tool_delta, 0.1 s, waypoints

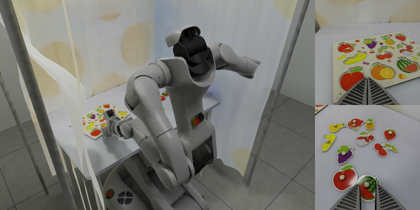R 72 852 1433, -55 83 9, 16 0 99, 29. L -296 866 1033, -50 57 65, 79 0 61, 0. Base. Camera 895, 0 56 83, 100 0 0

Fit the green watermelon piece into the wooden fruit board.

R505498511500500500499 L496499501499499500500 B500500500
